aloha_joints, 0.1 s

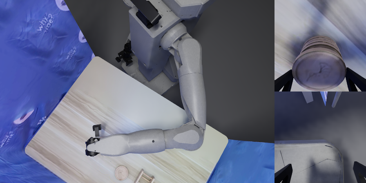R joints 53 -8 7 119 -13 -42 -13, 156 -195 -403, 38 1 -93, 0 -100 -1, 89. L joints 94 54 -93 -87 2 3 90, 649 296 67, 0 0 -100, -86 51 0, 78. Torso joints -590. Base. Camera 450 367 1091, -14 -17 -97, -78 63 0
[1.645, 0.942, -1.629, -1.520, 0.032, 0.045, 1.568, 0.87, 0.921, -0.141, 0.121, 2.070, -0.228, -0.730, -0.230, 0.99, -0.590, 0.000, 0.000, 0.000]

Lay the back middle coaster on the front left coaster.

[1.635, 0.942, -1.634, -1.520, 0.028, 0.046, 1.557, 0.80, 0.921, -0.141, 0.121, 2.070, -0.228, -0.730, -0.230, 0.99, -0.590, 0.000, 0.000, 0.001]
